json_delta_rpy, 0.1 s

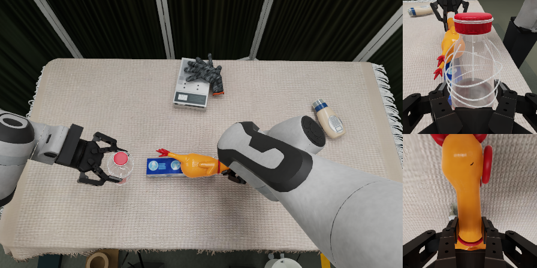R 425 -83 98, 0 43 -91, -100 1 0, 30. L 392 217 171, -11 -80 -59, -99 12 2, 62. Camera 229 -6 844, 37 1 -93, 4 -100 1

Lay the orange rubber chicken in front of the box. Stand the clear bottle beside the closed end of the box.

{"right": {"position": {"x": -21.4, "y": 14.4, "z": -6.7}, "rotation": {"roll": 0.0, "pitch": 0.1, "yaw": 1.3}, "grip": 0.00}, "left": {"position": {"x": 2.4, "y": 4.4, "z": -4.3}, "rotation": {"roll": -2.0, "pitch": 0.3, "yaw": 0.2}, "grip": 0.26}}
